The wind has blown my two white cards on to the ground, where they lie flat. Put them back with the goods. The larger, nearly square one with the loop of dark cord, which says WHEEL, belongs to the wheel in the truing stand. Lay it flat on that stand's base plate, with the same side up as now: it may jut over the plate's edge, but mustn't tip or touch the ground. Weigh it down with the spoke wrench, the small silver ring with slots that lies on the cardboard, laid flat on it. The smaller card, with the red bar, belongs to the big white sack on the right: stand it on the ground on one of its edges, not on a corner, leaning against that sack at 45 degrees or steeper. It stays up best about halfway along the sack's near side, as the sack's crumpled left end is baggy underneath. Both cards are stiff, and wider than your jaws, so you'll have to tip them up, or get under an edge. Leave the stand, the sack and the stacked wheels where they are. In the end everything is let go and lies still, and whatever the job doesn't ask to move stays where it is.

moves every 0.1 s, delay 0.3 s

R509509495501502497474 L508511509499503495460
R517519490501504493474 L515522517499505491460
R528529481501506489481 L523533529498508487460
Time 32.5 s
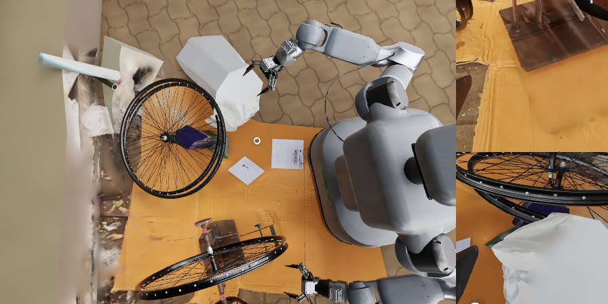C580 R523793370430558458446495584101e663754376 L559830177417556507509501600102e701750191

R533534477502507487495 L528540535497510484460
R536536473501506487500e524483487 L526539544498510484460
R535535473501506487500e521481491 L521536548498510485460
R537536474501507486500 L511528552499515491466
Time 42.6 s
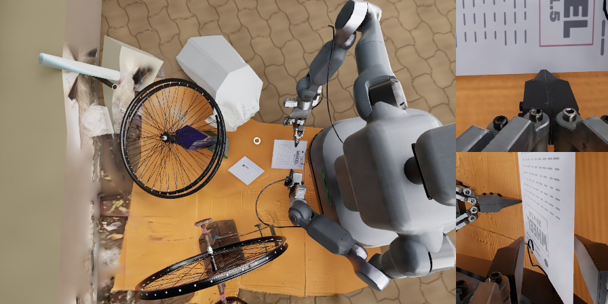C580 R586865325496571430503570571037e617731408 L585886298504569572600500494000e641788193

R501501502493500500500 L500503499
R500507501 L500503499
R501504497e506506497 L500503499
R501504496e506506497 L500503499
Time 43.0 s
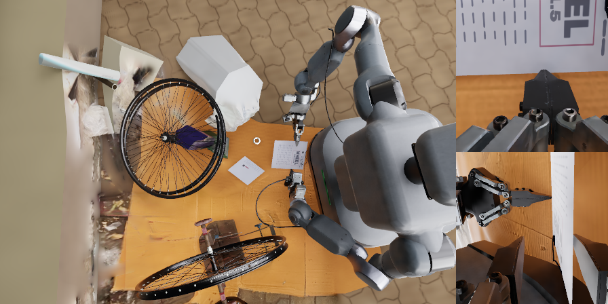C580 R586863325496556417503583556037e618736406 L585886298504569572600500494000e641788193

R500504496 L500503499
R500504497 L500503499
R500502499 L500503499
R501502500 L500503499
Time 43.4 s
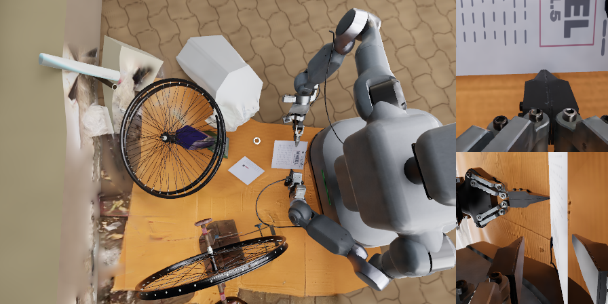C580 R586864323496556417503583556037e620739405 L585886298504569572600500494000e641788193

R501501500 L500503499
R501501500 L501503499
L500503499
L500503499
L500503499
L500503498
L501503498
L501503499
L500503499
R501504503500500500463 L500500497
R501507505500500500463 L500497496
R500508506500500500474 L499488484
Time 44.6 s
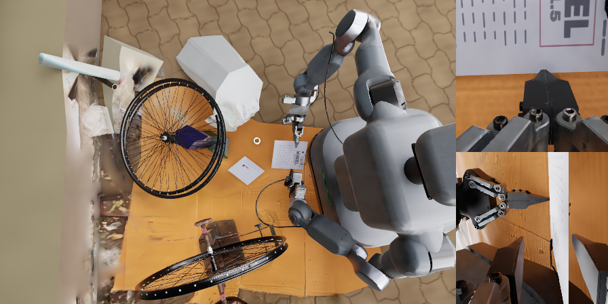C580 R586865323496556417503583556037e620740404 L585886298504569572600500494000e642788193

R499507505500500500494 L497480475
R499499503499503501500 L492478469499494500500
R500491501497505501500 L489480468497488500500
R495480499496506500500 L490482468495482499500
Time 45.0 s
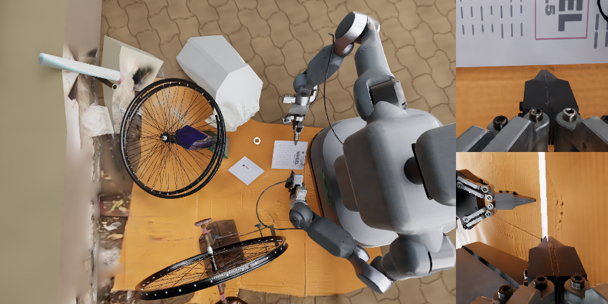C580 R586867324497556417503583556001e621741404 L585883294504570572600500494000e644786190

R486472497496506501499 L489482470495479499500
R470477482495507502499 L490482469495479499500
R459486467494508502499 L489483464494479499500
R452492459494507502499 L489483461494478499500
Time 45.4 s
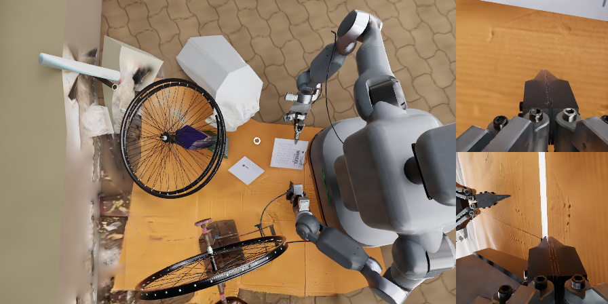C580 R585863325490553416506585553001e622740404 L581877280491574567599499514000e653781182

R450496460495507502499 L492484461494478499500
R449498460495507503499e504536479 L496487462496478498500
R451498460495506502499e501537477 L497489463498478498500
R453499460495507502499 L499492461498478498500
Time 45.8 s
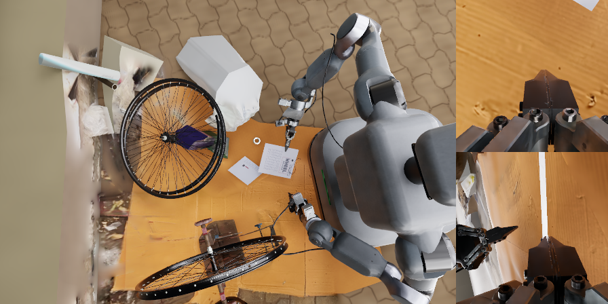C580 R570859313481547414510588546001e622745402 L577871265473580554589500545000e667774180

R455499458495507502499 L501492462499477498500
R465500452496506501499 L502493460499477498500
R472500448497505501499 L503495459498477498500
R482498444497504501499 L503495463498480498500e525490528
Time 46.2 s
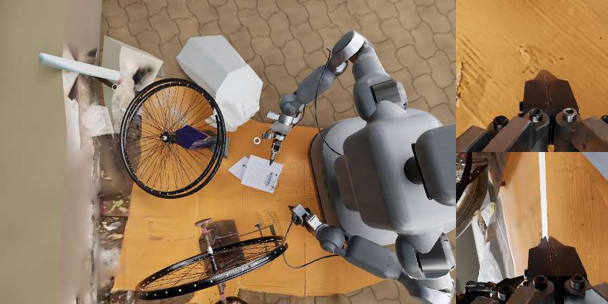C580 R551859296472541413512591539001e623759392 L576867249461583539570499571000e680768184

R487498442497503501499 L503496469499483498500
R490498440497503501499 L501496475499487499500
R490498440497503501499 L501497481499490500500
R492499449498503501499 L500498488500493500500
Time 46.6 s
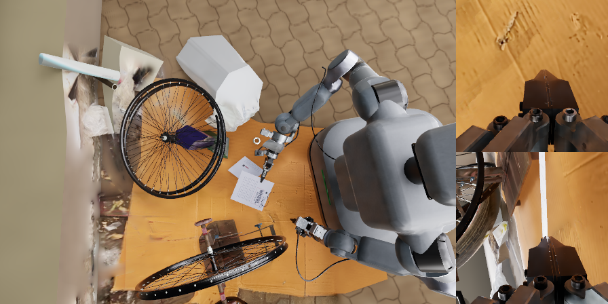C580 R541859274466537414513593535001e622772380 L577866234454585524546499589000e691763194

R493500457 L500498492500496500500
R495500468499502500499 L499498495
R495499476 L499499498
R497501486
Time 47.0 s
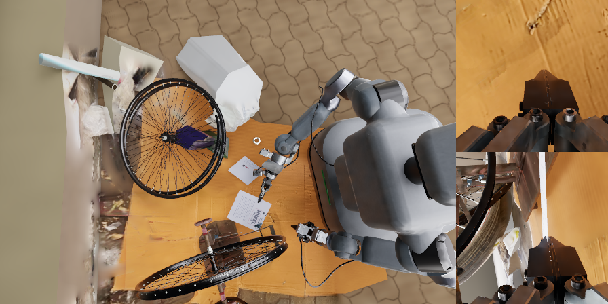C580 R537859251462534414513594531001e622781367 L577865227452586518534500594000e695762199

R497500491
R498501496
hold
hold
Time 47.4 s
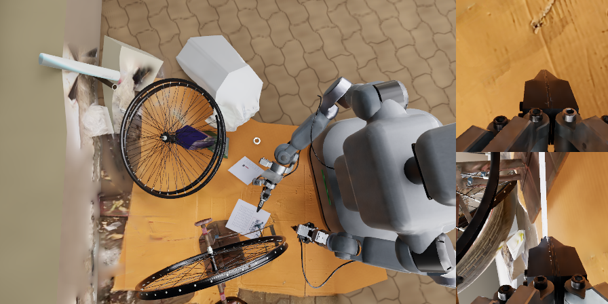C580 R536859243461533414514594530001e621785360 L577865226452586517534500594000e695762199

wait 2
R493501487499501500499
R486502474
R488501475
R487502477
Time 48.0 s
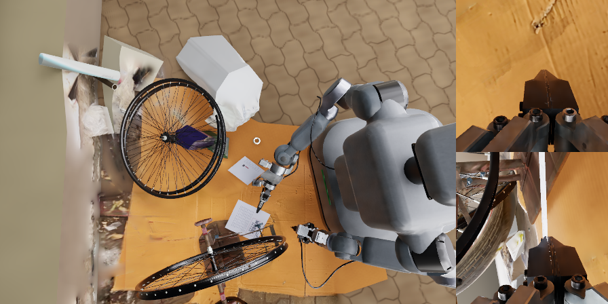C580 R536859241460533414514594530001e620785360 L577865226451586517533500594000e695762200

R485505473
R487502475
R487503476
R487505476
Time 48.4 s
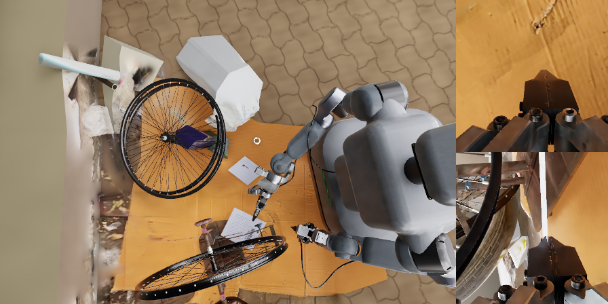C580 R530860230460532414514595529001e616789350 L577864226451586517533500594000e695762200

R488502476e480503485
R490504483e480501491
R493505486
R495504487
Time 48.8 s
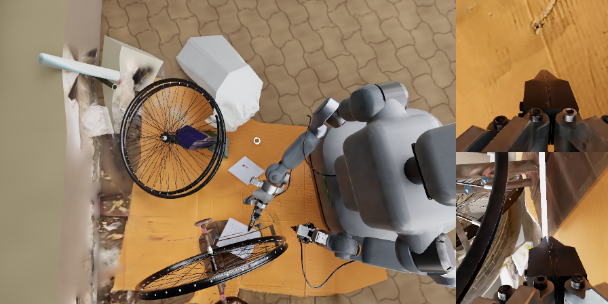C580 R525860219460532414514595529001e610791341 L577864226451586517533500594000e695762200

R496502491
R497502494e488499499
R497502494e486498501
R498502494
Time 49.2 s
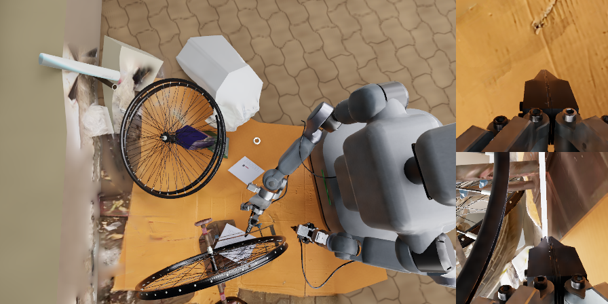C580 R522862214460532414514595529001e604792337 L577864226451586517533500594000e695762200

R498502495
R498503496
R498505497
R498505499e488498501
